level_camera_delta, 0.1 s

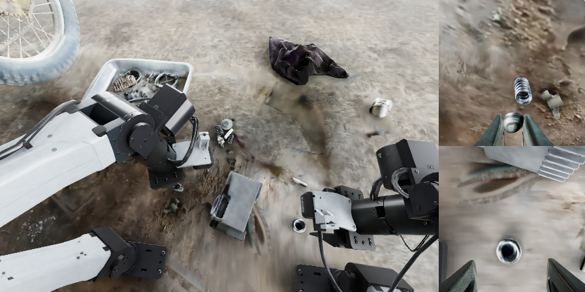R 176 452 51, -50 87 5, 8 -2 100, 54. L -130 452 162, 4 100 7, 26 6 -96, 17. Camera 562, -5 89 45, 100 5 0

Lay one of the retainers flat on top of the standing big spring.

R500500500500500500501 L489523489495496503485
